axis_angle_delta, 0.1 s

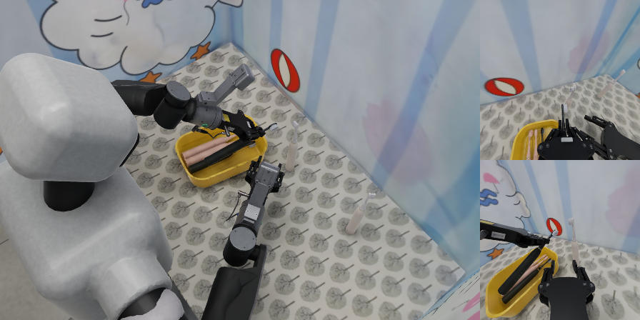R 430 28 123, 79 57 -23, 54 -82 -19, 45. L 456 102 167, 70 -34 -63, -36 -93 10, 9. Camera 12 -403 1118, 32 42 -85, 80 -60 0

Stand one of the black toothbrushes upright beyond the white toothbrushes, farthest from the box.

right position: -1.9 0.3 1.1; rotation: 0.64 0.44 0.63 6.3; gripper: 4.6
left position: -0.9 -1.3 1.4; rotation: -0.35 -0.83 -0.44 9.2; gripper: 0.0
